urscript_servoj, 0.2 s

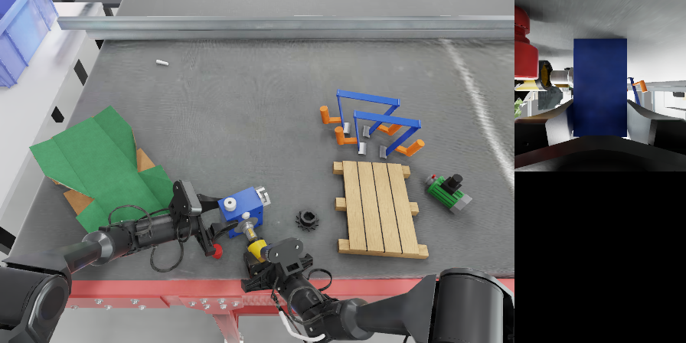R joints 59 98 -26 42 -44 -2, 269 -42 32, 77 42 -49, -33 91 26, 42. L joints -14 111 -50 72 -55 -34, 357 27 74, 32 -89 -32, 94 33 0, 54. Camera 0 -9 746, 57 -5 -82, -10 -99 -1
servoj([1.0286, 1.7069, -0.4482, 0.7411, -0.7671, -0.0276]) # right
rq_move(123) # right
servoj([-0.2428, 1.9294, -0.8813, 1.2492, -0.9578, -0.6009]) # left
rq_move(86) # left

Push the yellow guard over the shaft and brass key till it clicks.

servoj([1.0204, 1.7069, -0.4599, 0.7447, -0.7529, -0.0404]) # right
rq_move(255) # right
rq_move(214) # left
